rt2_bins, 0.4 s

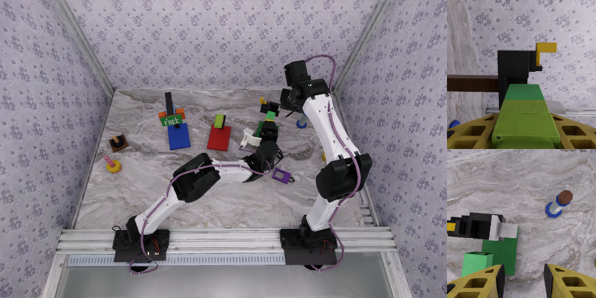R 431 -254 253, 54 -15 -83, -27 -96 0, 29. L 413 -178 161, 99 -14 1, -1 2 100, 31. Camera -169 -1 957, 50 0 -86, 0 -100 -1

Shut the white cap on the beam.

0 128 128 128 128 128 128 173 134 125 126 128 127 128 200
